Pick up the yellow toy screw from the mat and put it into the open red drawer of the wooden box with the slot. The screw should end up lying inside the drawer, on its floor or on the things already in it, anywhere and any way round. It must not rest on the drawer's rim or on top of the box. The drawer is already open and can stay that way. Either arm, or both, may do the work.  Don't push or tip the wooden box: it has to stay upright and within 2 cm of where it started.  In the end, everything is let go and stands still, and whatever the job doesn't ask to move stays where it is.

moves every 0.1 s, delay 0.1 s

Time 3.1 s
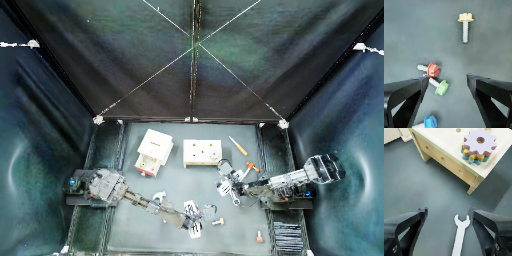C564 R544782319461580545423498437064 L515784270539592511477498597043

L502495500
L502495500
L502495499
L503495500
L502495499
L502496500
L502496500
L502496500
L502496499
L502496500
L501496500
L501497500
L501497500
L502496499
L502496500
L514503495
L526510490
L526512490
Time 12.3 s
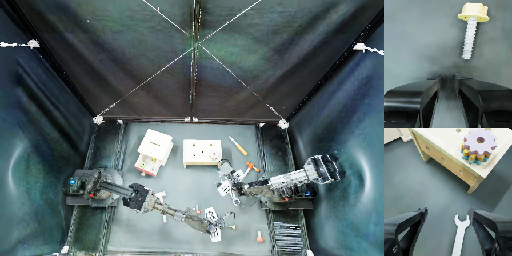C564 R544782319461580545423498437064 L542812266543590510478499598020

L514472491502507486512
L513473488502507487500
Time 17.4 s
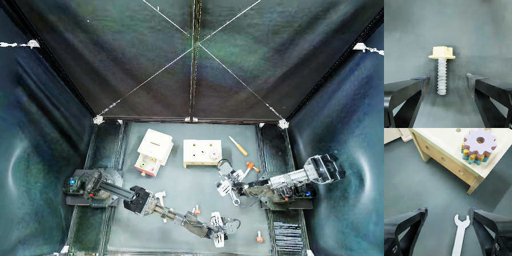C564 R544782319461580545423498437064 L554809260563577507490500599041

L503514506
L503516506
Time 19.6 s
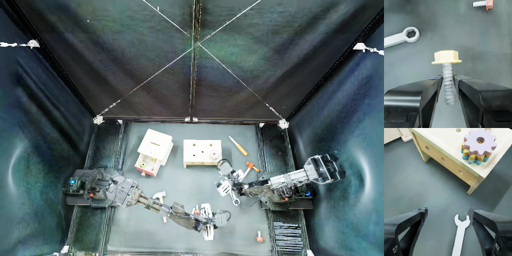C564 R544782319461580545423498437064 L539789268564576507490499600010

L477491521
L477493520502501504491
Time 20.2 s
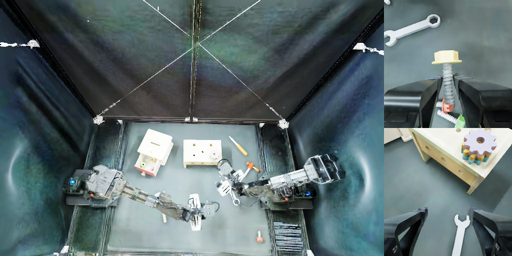C564 R544782319461580545423498437064 L525781278560579509493494600010

L471499522503502508491
L465499527503502509491
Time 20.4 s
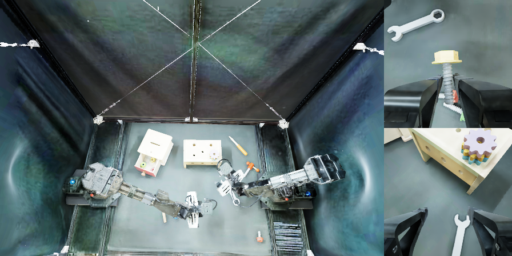C564 R544782319461580545423498437064 L520780281558581510494492600010

L475502521502500507491
L474502521502500507491
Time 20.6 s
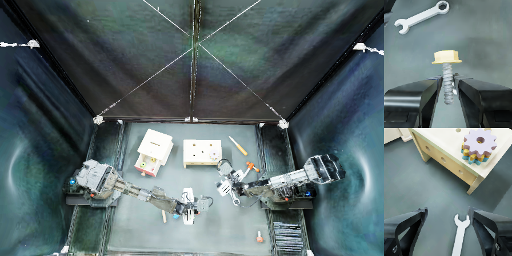C564 R544782319461580545423498437064 L515778285555583510496490599010

L470503523503502509491
L465501526503502510491
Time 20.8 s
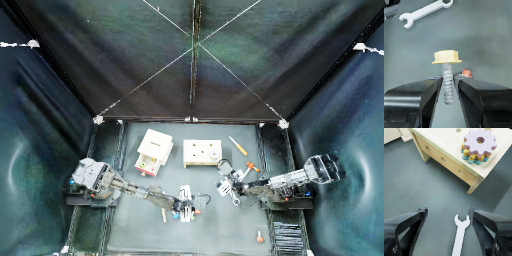C564 R544782319461580545423498437064 L511778287552585511498489599010

L475503521502501507491
L474504521501501507491
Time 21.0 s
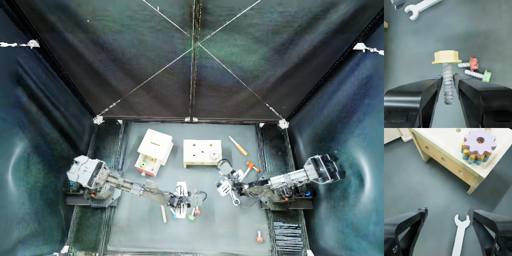C564 R544782319461580545423498437064 L505776291549586511500487599010

L470505523502502509491
L465502528502502510491
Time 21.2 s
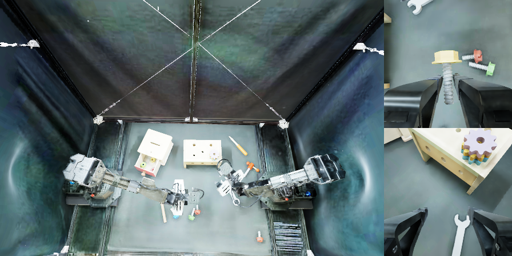C564 R544782319461580545423498437064 L501775294547588511502486599010

L475504521501501508491
L474505521501501508491
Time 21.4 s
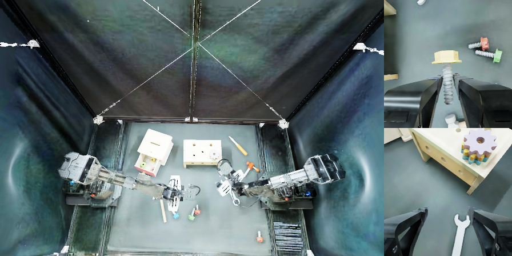C564 R544782319461580545423498437064 L496774298543589512505485599010

L470507523502502510491
L465505527502502511491
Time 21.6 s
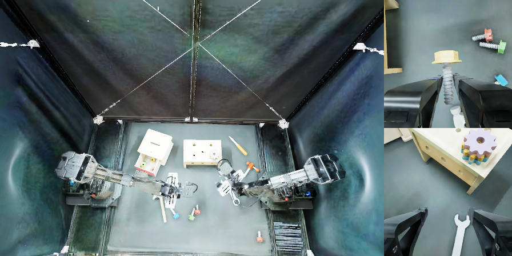C564 R544782319461580545423498437064 L492773301540591512507484598010

L475507521501500508491
L474508520501501509491
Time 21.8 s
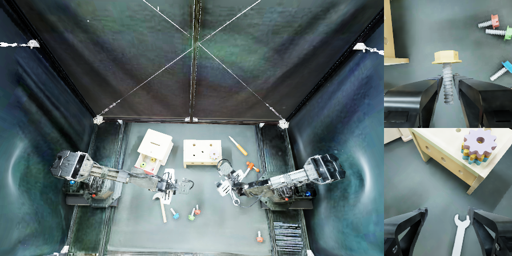C564 R544782319461580545423498437064 L486772305537592513509483598010

L471508522501502510491
L466507528501502511491
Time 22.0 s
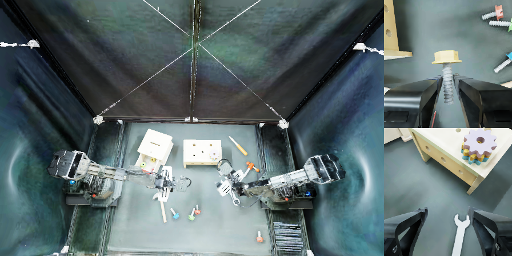C564 R544782319461580545423498437064 L482771308534593513512482598010

L475508522500501509491
L475509521500501509491
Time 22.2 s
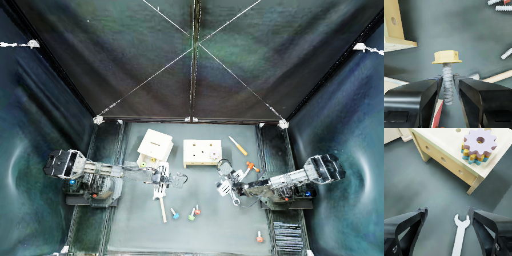C564 R544782319461580545423498437064 L477771313530594513514482597010

L471509523500502510491
L467508528500502511491
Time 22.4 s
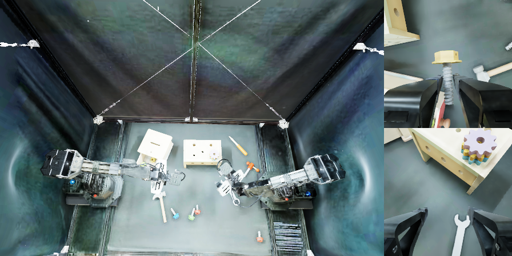C564 R544782319461580545423498437064 L473770316527595513517482597010

L476509521499501509491
L475511520498501509491
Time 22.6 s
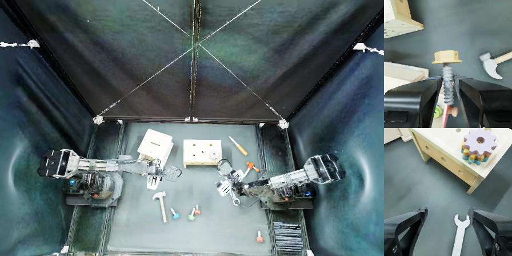C564 R544782319461580545423498437064 L468770321524596513519482596010

L472512522498503510491
L466513528498502511491
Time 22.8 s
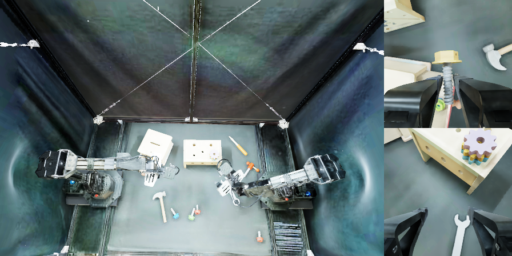C564 R544782319461580545423498437064 L465770324521597513522483596010

L476512521498501509491
L476517519497501509491
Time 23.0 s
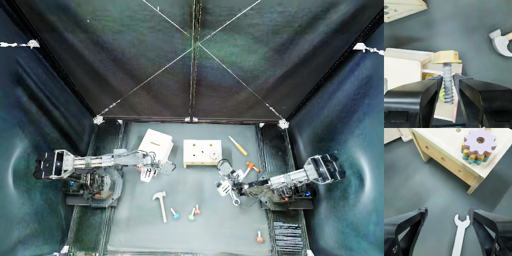C564 R544782319461580545423498437064 L460770329517598512524483596010

L474522520496503510491
L469525525495502511491
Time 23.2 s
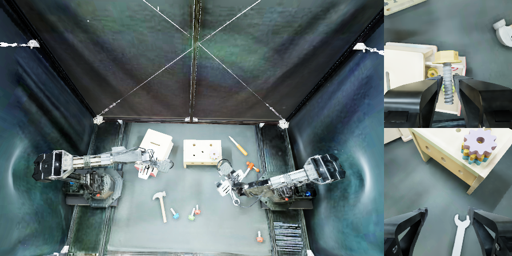C564 R544782319461580545423498437064 L456771332515598512528485595010

L477520518496501508491
L480528513495501508491
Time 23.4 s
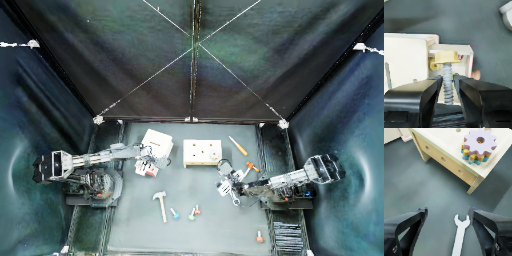C564 R544782319461580545423498437064 L451774337511599510530487595010

L482536511494503508491
L482538512493502508491
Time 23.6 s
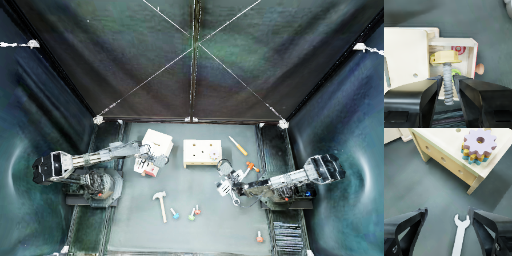C564 R544782319461580545423498437064 L449776339509599509532489594010

L486541509493501508491
L490541504494501507491
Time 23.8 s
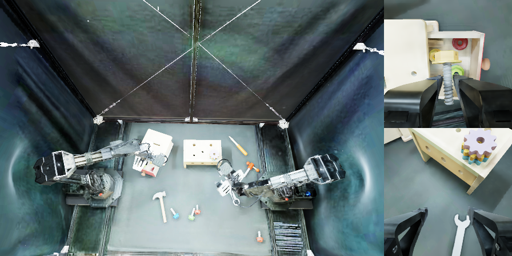C564 R544782319461580545423498437064 L446781341506600507534491594010

L493537500495500506491
L494533499496499505491
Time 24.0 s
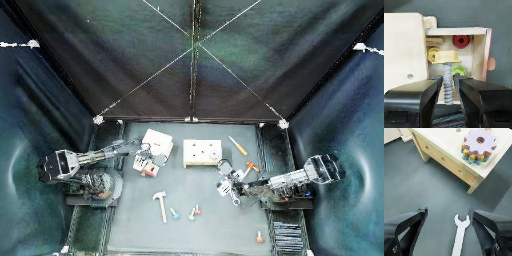C564 R544782319461580545423498437064 L446785342505600505535493593010

L495530498496499505491
L494528498496499505491
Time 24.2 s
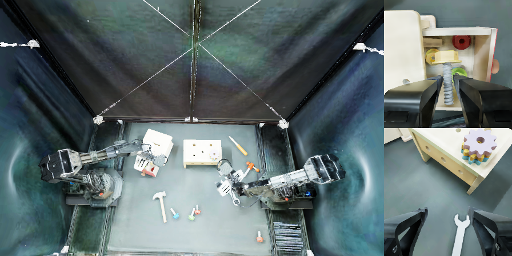C564 R544782319461580545423498437064 L446789343504600505535494593010

L494523497497499504491
L494521498497499504491
